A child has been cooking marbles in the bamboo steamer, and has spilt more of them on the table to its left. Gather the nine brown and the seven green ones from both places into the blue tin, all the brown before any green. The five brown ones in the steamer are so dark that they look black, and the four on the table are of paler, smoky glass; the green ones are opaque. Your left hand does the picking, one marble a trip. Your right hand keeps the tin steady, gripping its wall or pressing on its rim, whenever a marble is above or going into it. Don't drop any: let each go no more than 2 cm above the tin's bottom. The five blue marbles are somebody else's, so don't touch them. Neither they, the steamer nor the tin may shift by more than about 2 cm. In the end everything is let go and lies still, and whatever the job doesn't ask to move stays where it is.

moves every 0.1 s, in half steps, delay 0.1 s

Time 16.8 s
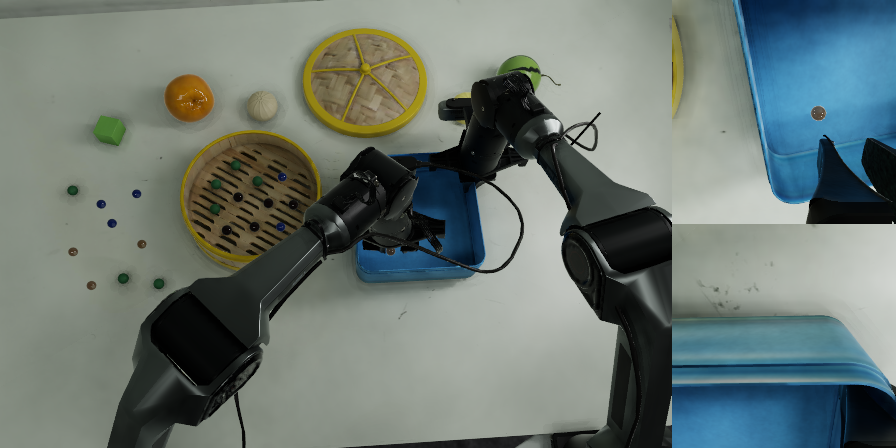C569 R553708345501600492600500505003 L521694315516599501598484491026

L412462502498488504500
L404482503495490509500
L404488503495490509500
L402486503497492508500
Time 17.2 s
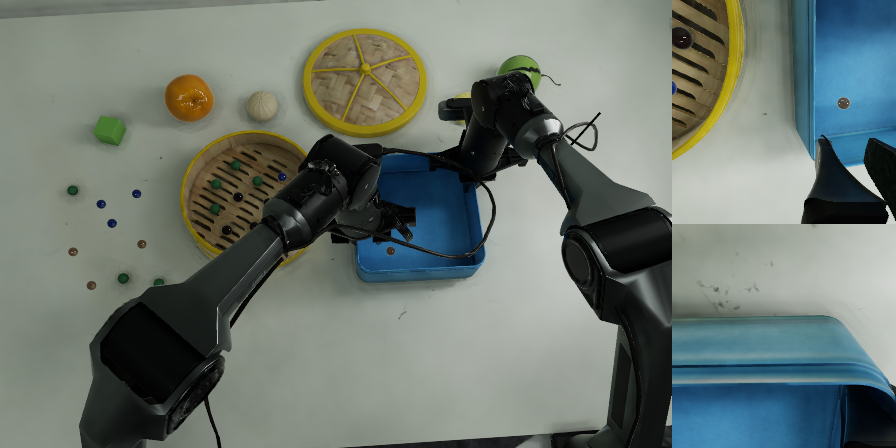C569 R553708345501600492600500505003 L509689316515599502599485498028

L402486501497490508500
L402486501497490508500
L402488501497490508500
L402488501495490509500
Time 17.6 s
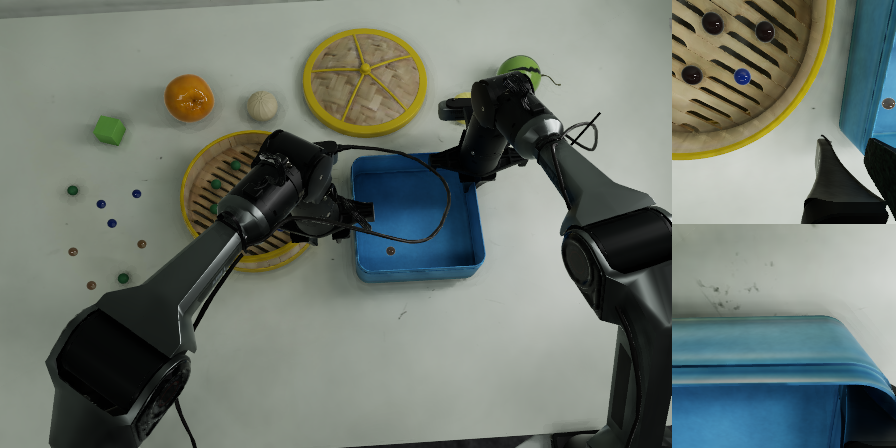C569 R553708345501600492600500505003 L495688316512599499599488505028

L400488501497490508500
L398488501499490506500
L400488499501490506500
L400488501501490506500
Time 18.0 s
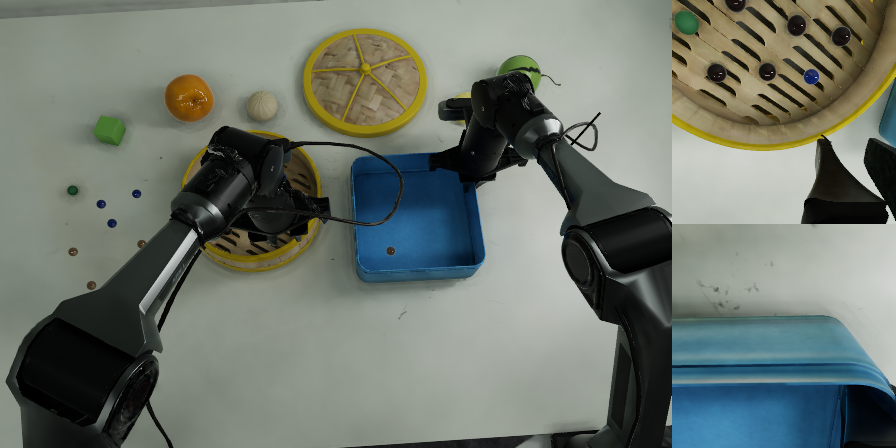C569 R553708345501600492600500505003 L480688316510600497599491512028

L400490503503488506500
L402490503503488506500
L402490503503490508500
L402490505503490508500
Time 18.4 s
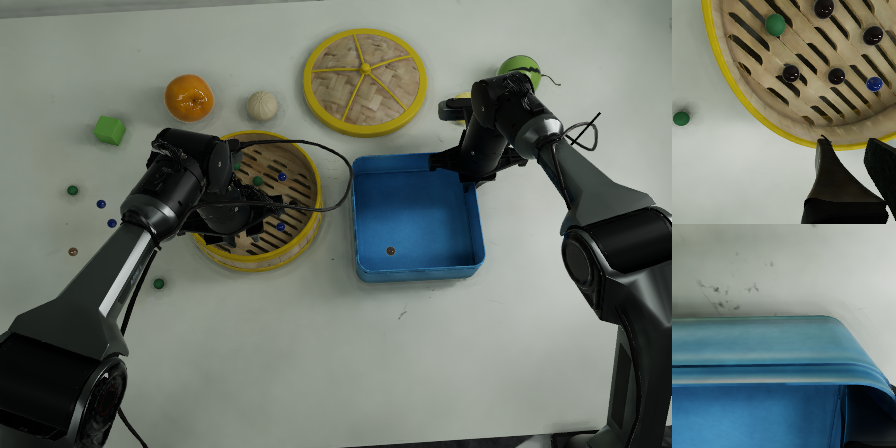C569 R553708345501600492600500505003 L465688315508600496598493520028

L402490505503490506500
L400490503503488506500
L400490501503490506500
L402490501503490508500
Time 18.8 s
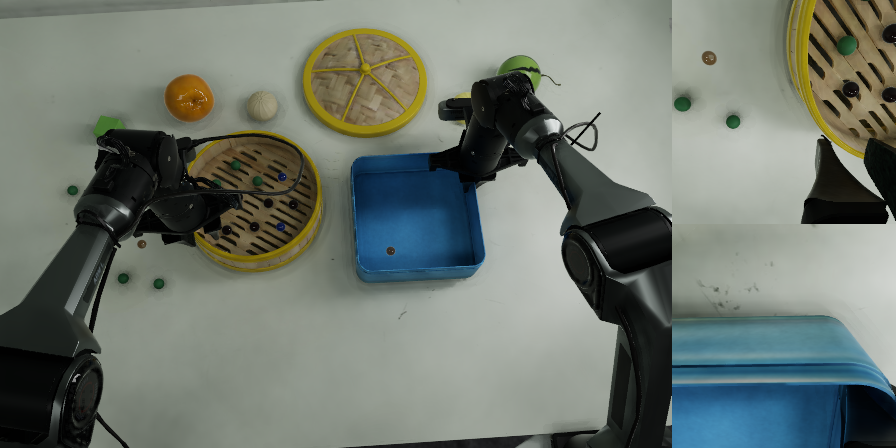C569 R553708345501600492600500505003 L451688316507600497596495527028

L402492501503490508500
L402492501503490508500
L404492501503490506500
L401496499503492506500
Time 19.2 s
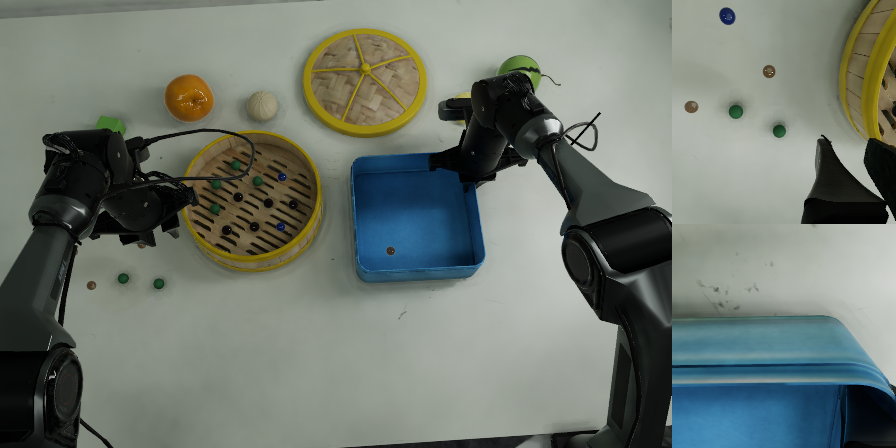C569 R553708345501600492600500505003 L438688316505600497594496533028

L401498499501492506500
L402500501501494506500
L402506503501494506500
L400508505501494506500
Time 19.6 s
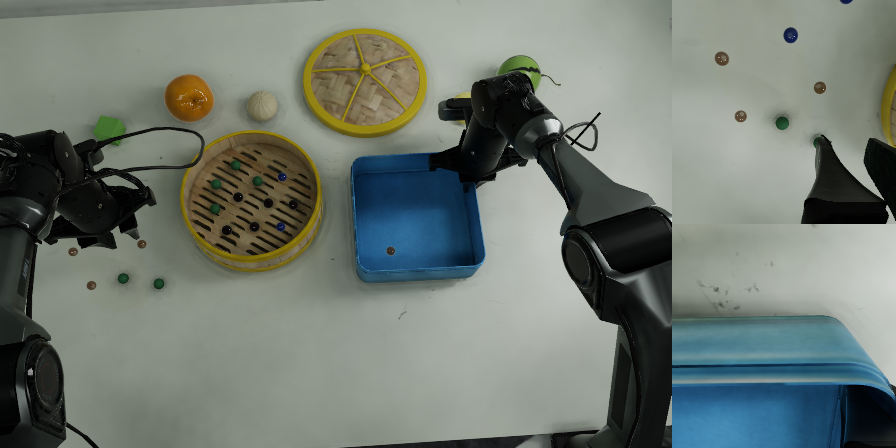C569 R553708345501600492600500505003 L422688316504600497592497539028

L402510505501494506500
L404516507503496506500
L408520506503496506500
L432514504503498506500
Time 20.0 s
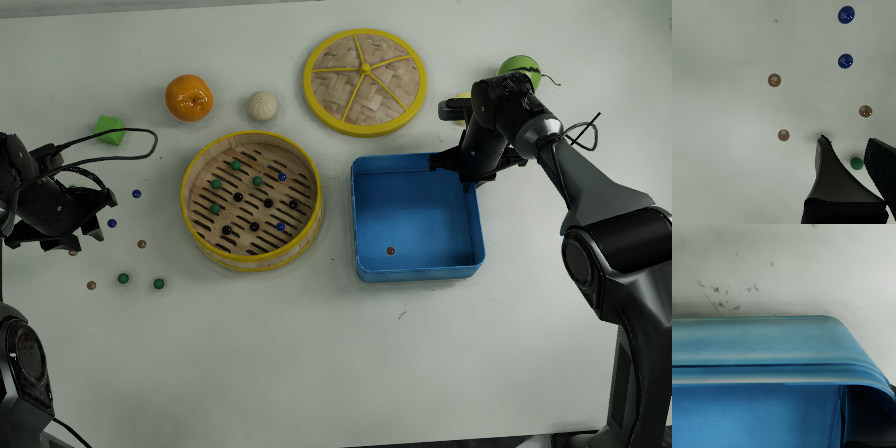C569 R553708345501600492600500505003 L410691316504600497591498542028

L444520505
L452522504
L454526506
L458520504
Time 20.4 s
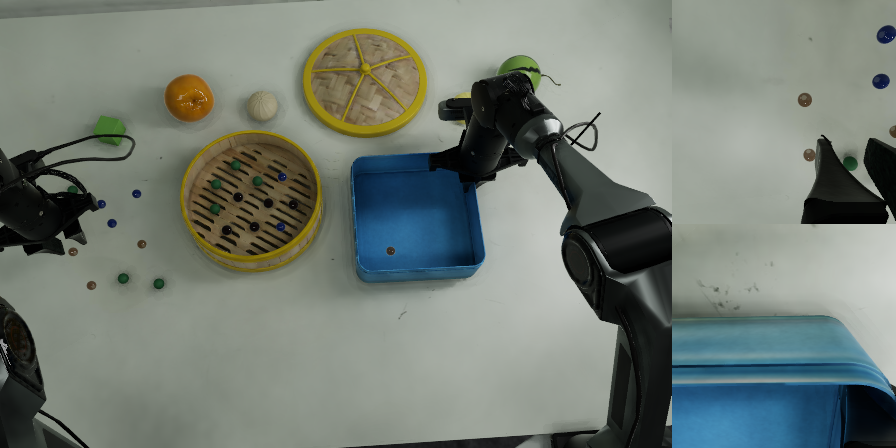C569 R553708345501600492600500505003 L402695316503600497590498544028

L468518503
L476516502
L482516502
L486518499
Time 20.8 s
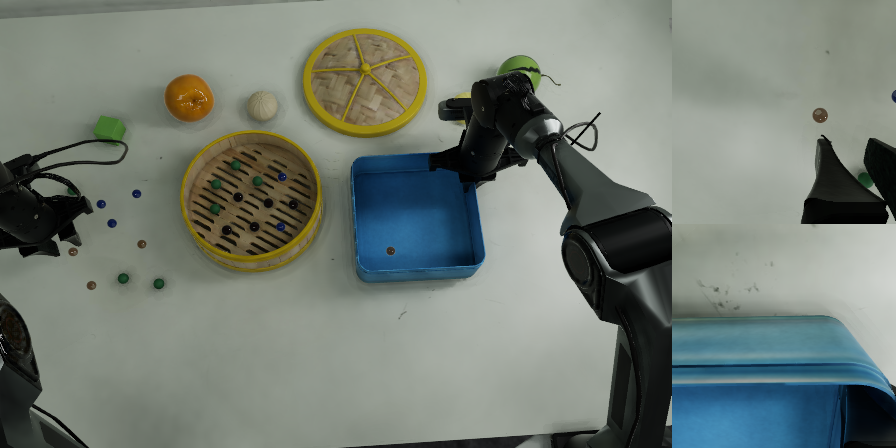C569 R553708345501600492600500505003 L398699317503600499590498544028

L488518495
L488518495
L488516495
L488512495
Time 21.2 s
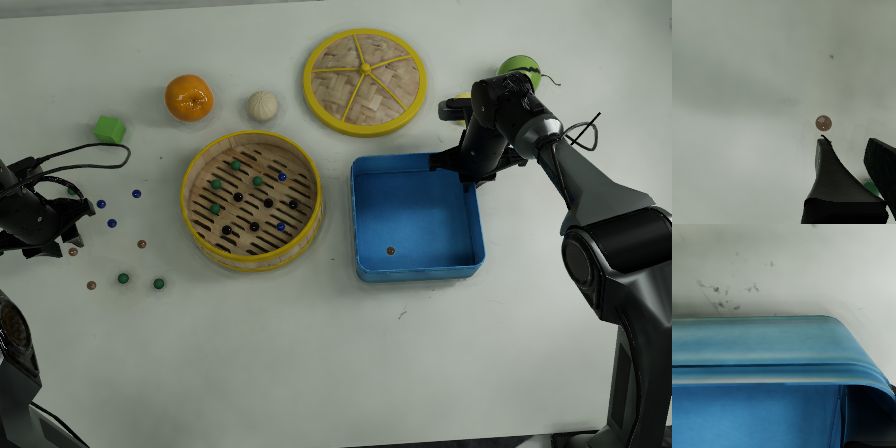C569 R553708345501600492600500505003 L397702317502600499590498544028

L488506495
L488502495
L489502495
L489502495
L489500495
L489500495
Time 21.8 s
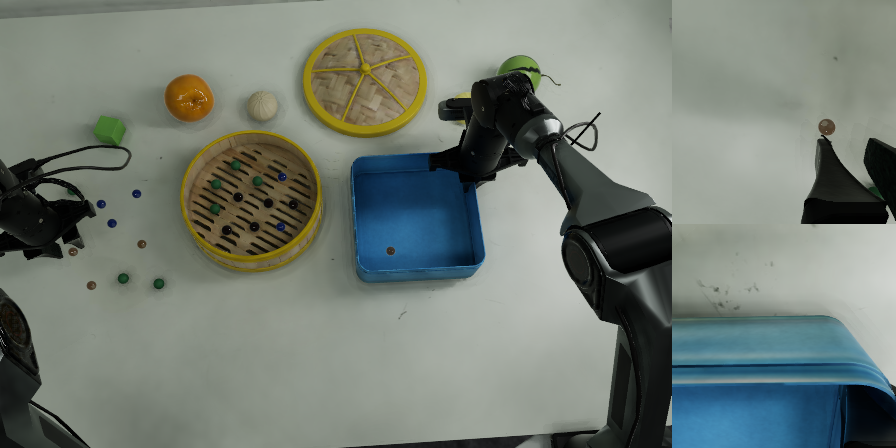C569 R553708345501600492600500505003 L397703317502600499590498544028

L494500497
hold
hold
hold
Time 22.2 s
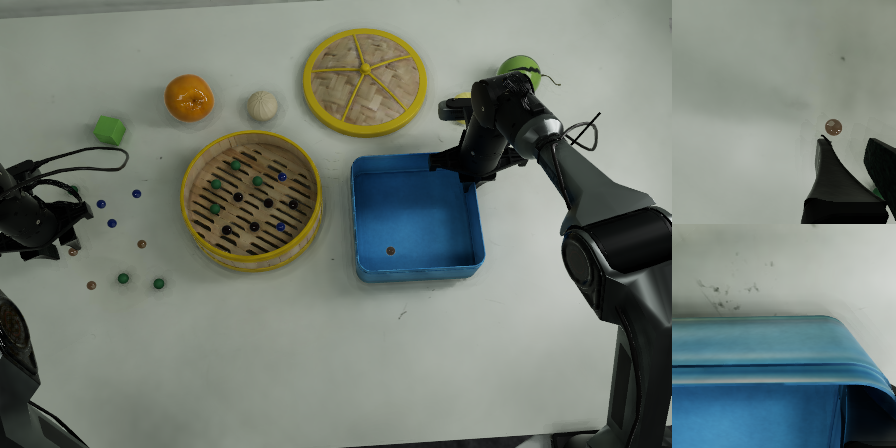C569 R553708345501600492600500505003 L396703317501600498590499543028

hold
L498512502
L496522504
L497526506
L497524506
L498518504
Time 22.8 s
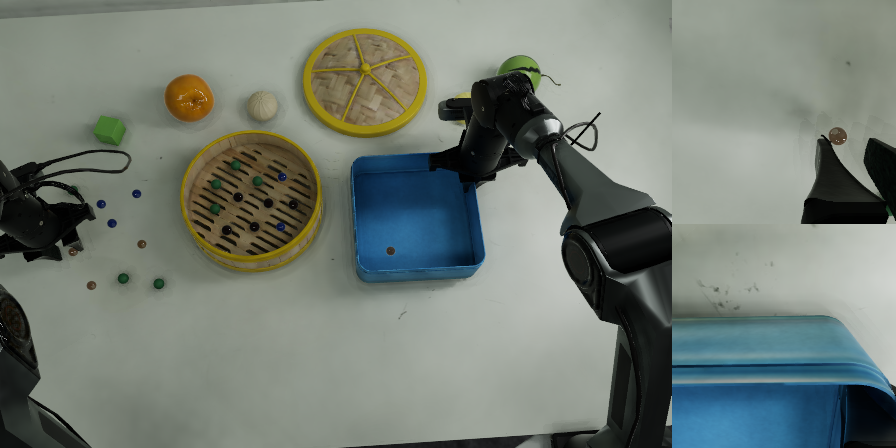C569 R553708345501600492600500505003 L395707317502600498590499543028

L498516504
L498516502
L500518500
L500516500
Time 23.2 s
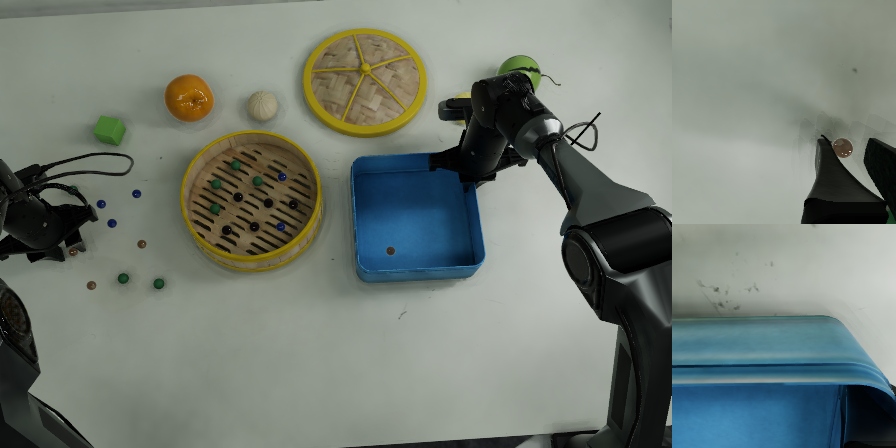C569 R553708345501600492600500505003 L395709318501600498590500543028

L500510500
L500504502
hold
hold
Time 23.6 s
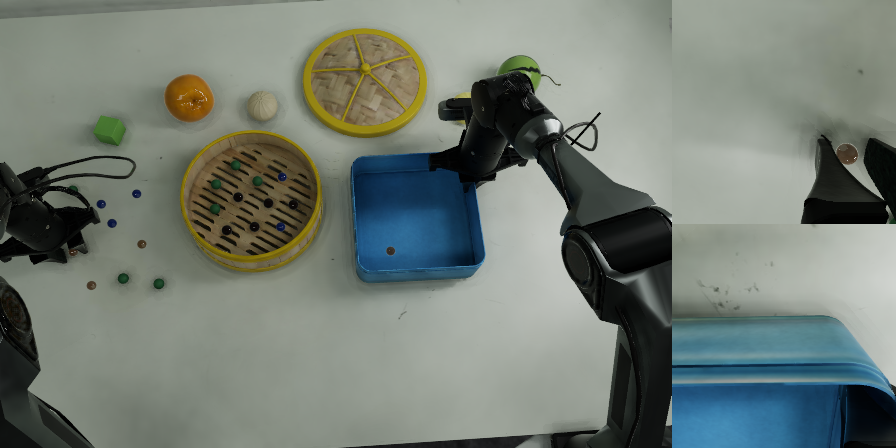C569 R553708345501600492600500505003 L395711318501600498590500543028

L500500500500498500495
L500500500500498500495
L500500500500498500490
L500500500500498500490
L500500500500500500490
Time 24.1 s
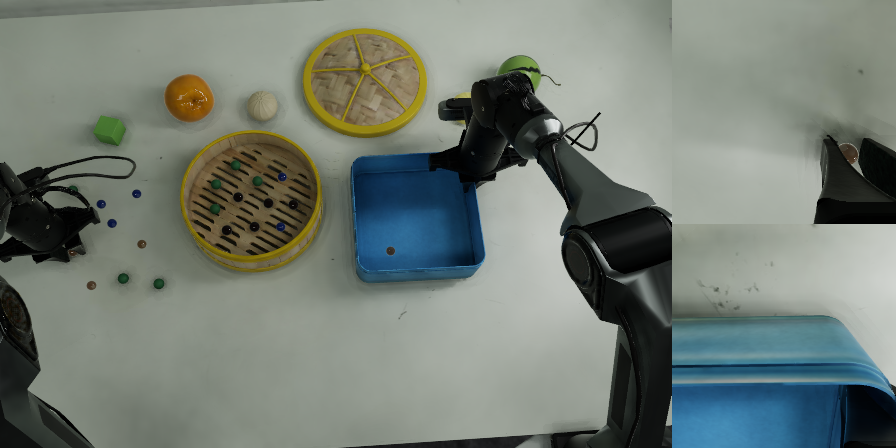C569 R553708345501600492600500505003 L395711318501600498590500543020

L500500500500500500493
L500500500500500500493
L500500500500500500495
L500500500500500500495
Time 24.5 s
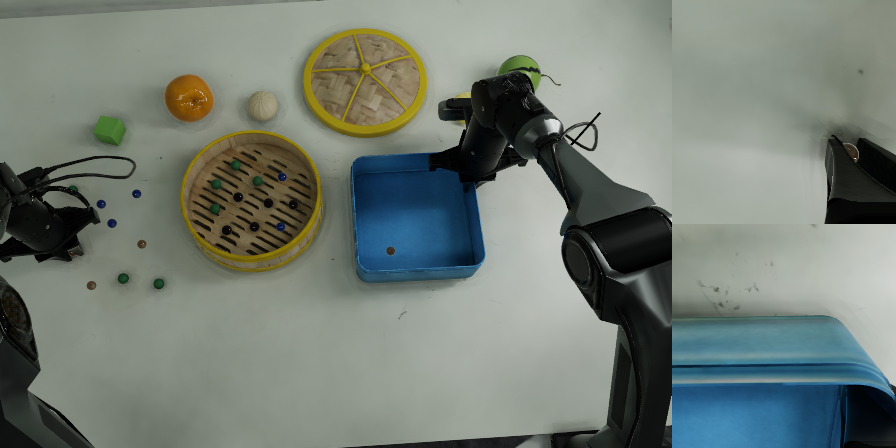C569 R553708345501600492600500505003 L395711318501600498590500543013

L500482500500500500505
L500464500
L500442500
L500422502
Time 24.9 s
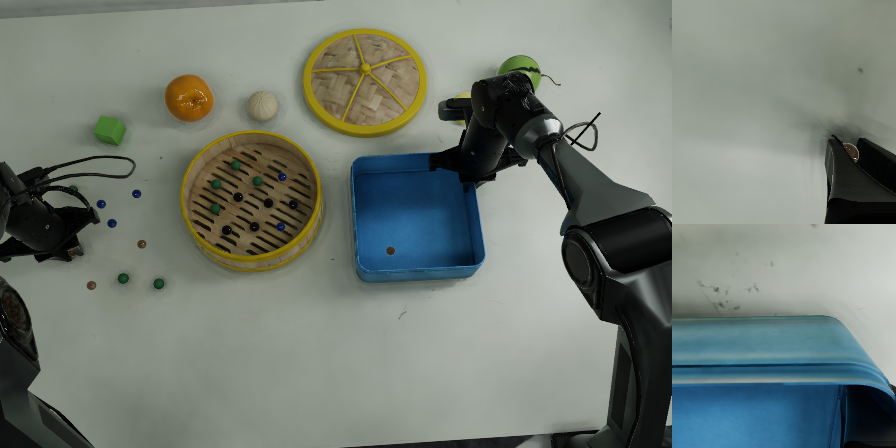C569 R553708345501600492600500505003 L395710317502600498590500543013

L498434504
L498458502
L500476500
L500482500
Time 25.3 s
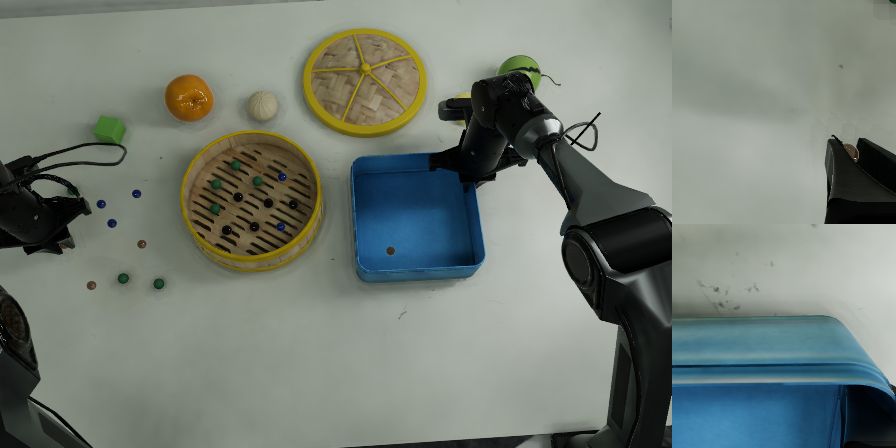C569 R553708345501600492600500505003 L395703318502600498590499543013

L498482500
L498482500
L498484502
L498490502
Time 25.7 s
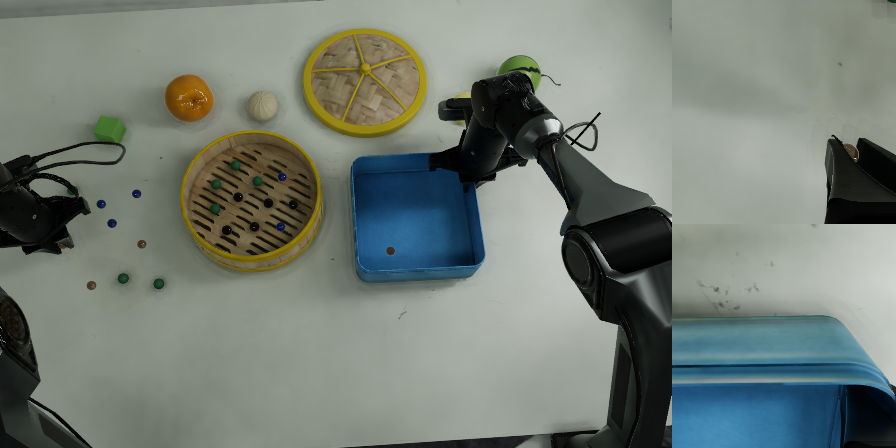C569 R553708345501600492600500505003 L395702318502600498590499543013

L500496500
hold
hold
hold
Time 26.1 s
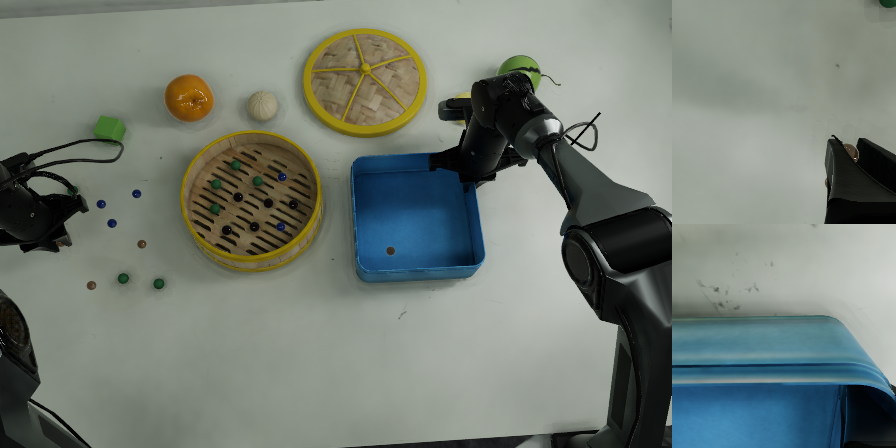C569 R553708345501600492600500505003 L395701318501600498590500543013

hold
L510478499
L522456500
L544446500
L564446502500504500500
L583460502500506500500
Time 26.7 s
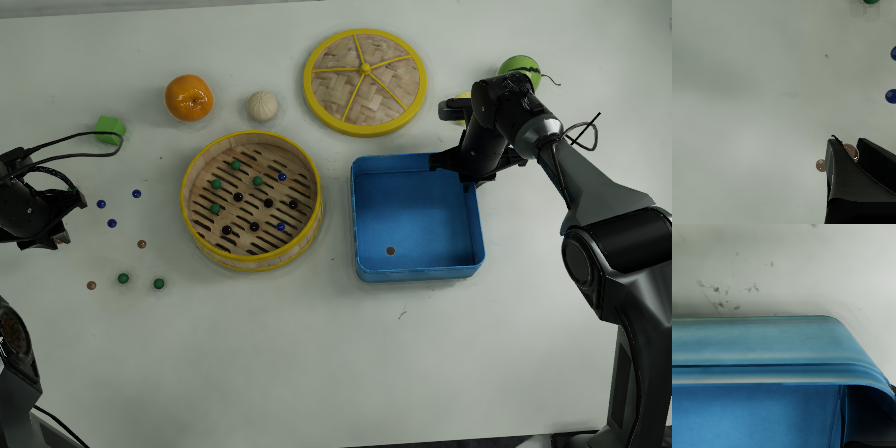C569 R553708345501600492600500505003 L397696317501600498590500544013

L590472500500506498500
L592480496498506498500
L594488491498508496500
L596492493498508496500
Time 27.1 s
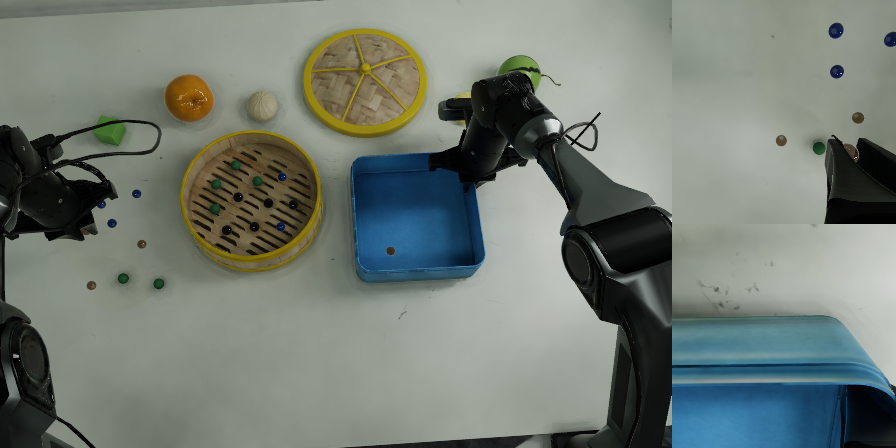C569 R553708345501600492600500505003 L412688318501600500591499541013

L594496493498510496500
L596498493498510496500
L598500491498510496500
L598500491498510496500
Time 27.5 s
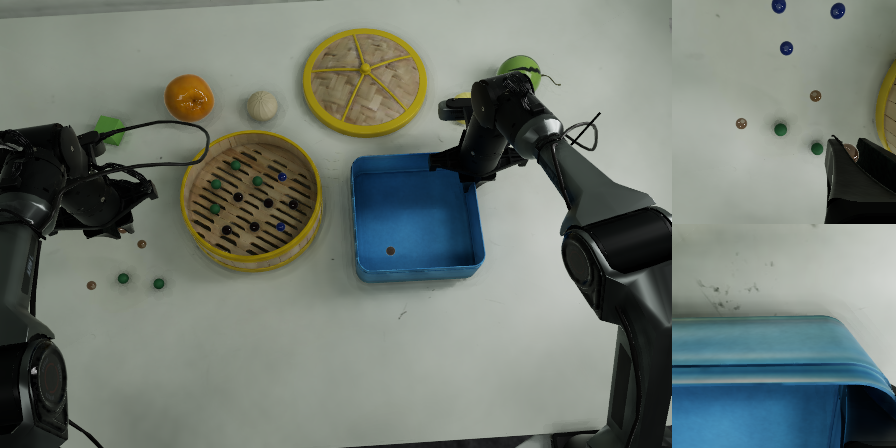C569 R553708345501600492600500505003 L426686318501600500593499536013

L598502491497510494500
L598504493497512494500
L598506491497512494500
L600506491497512494500
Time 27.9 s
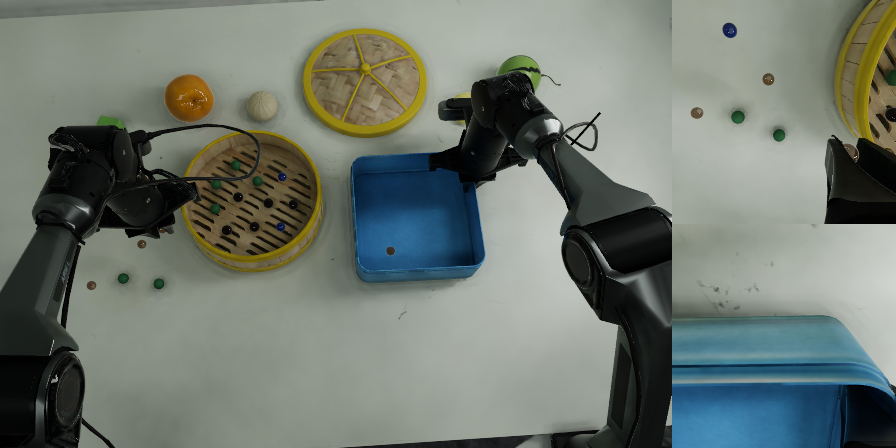C569 R553708345501600492600500505003 L438686318502600500595498531013

L600506491497512492500
L600504493497512492500
L600504495499512492500
L602506497499514494500
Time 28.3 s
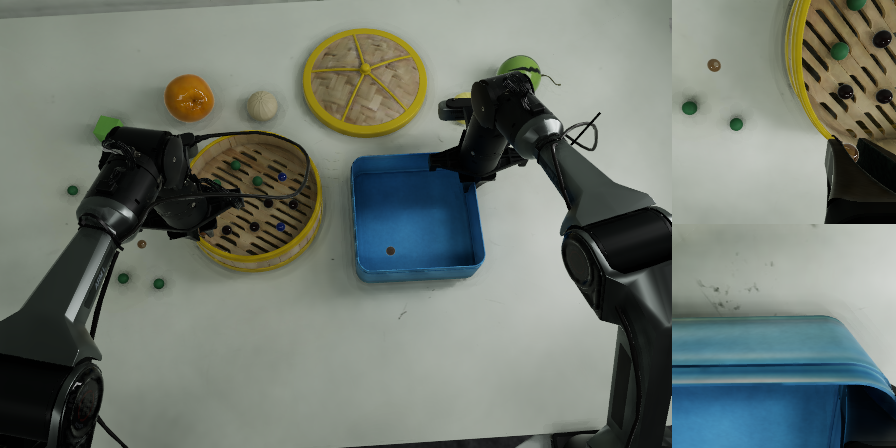C569 R553708345501600492600500505003 L454685317504600500597496523013

L600510497497514494500
L600510499497514494500
L600510497497512494500
L600510495495512494500
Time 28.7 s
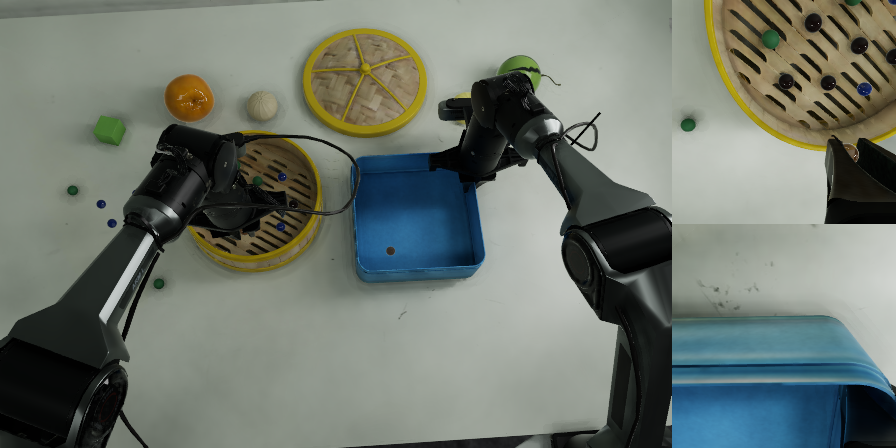C569 R553708345501600492600500505003 L469685317506600501599494515014

L602510493497512494500
L602510493497514492500
L600510491499514492500
L600510493499512492500
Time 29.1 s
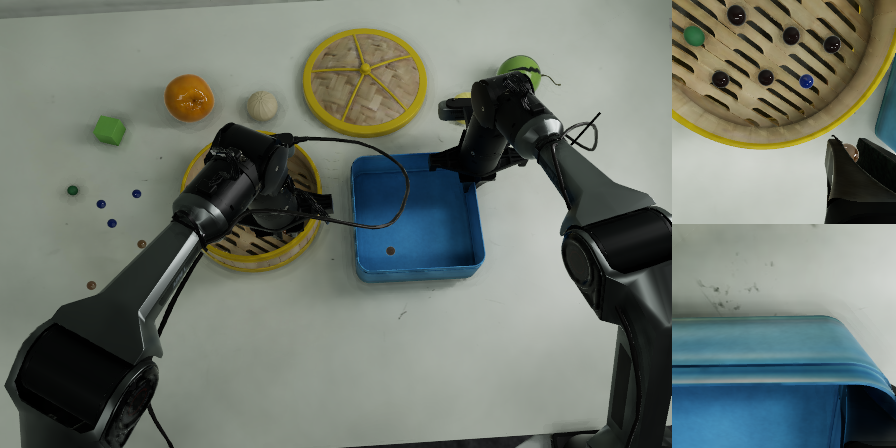C569 R553708345501600492600500505003 L484685317508600501599492508014

L602510493499512492500
L602510493501512492500
L602514491499512492500
L599516489499510492500
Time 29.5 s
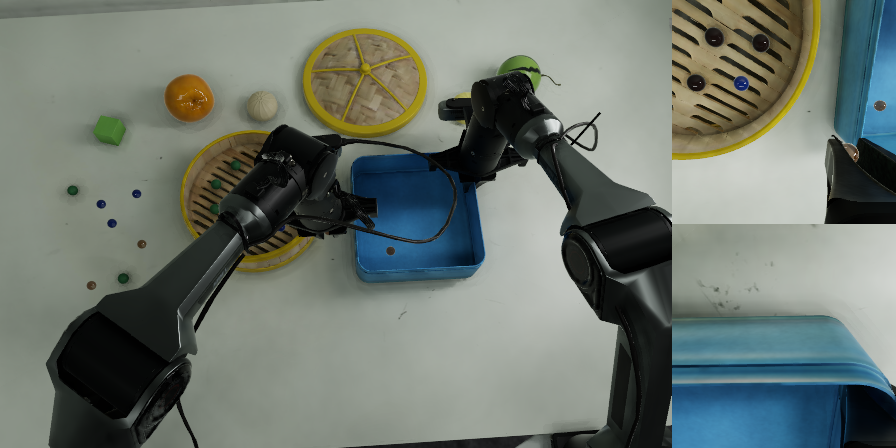C569 R553708345501600492600500505003 L499685317511599503599488501014

L600520491499510494500
L597528489497510494500
L595534489498510496500
L587548488496508496500
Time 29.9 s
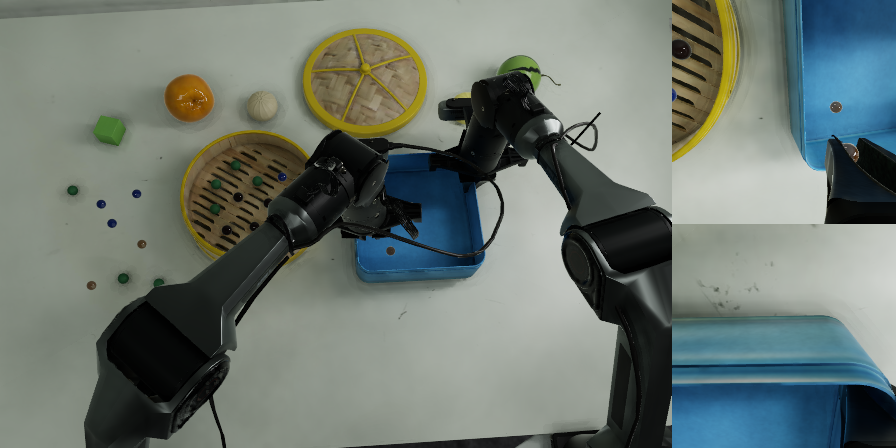C569 R553708345501600492600500505003 L514688317515599504599486496014

L581560487496506498500
L565568488494506501500
L553568489494504501500
L541560492494504501500
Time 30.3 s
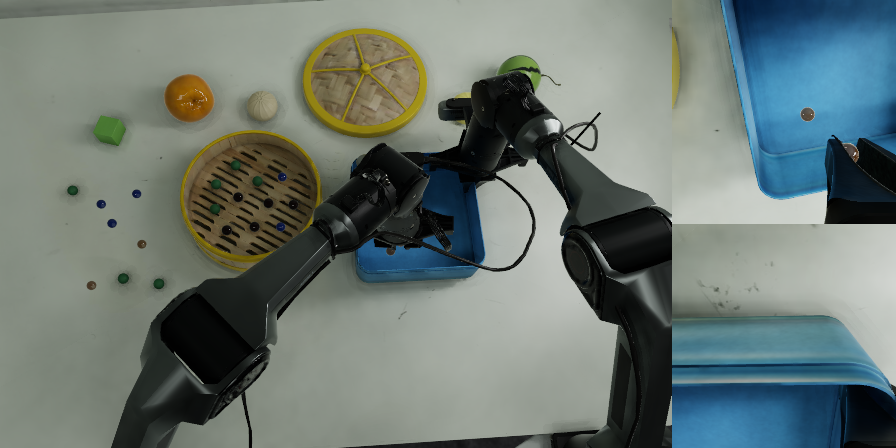C569 R553708345501600492600500505003 L523695316514599502599486493014

L532552495
L528544495
L524540496498502498500
L522534496
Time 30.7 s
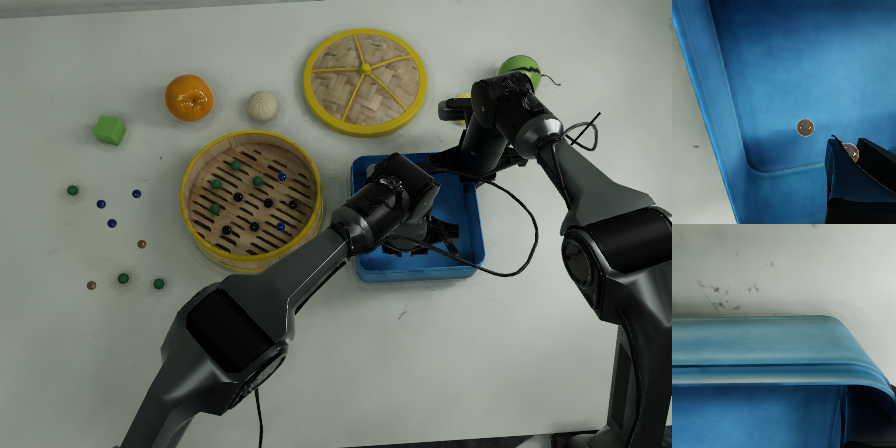C569 R553708345501600492600500505003 L526703316512599499599488492014

L520532494496502498500
L520528494
L520522494
L520522494
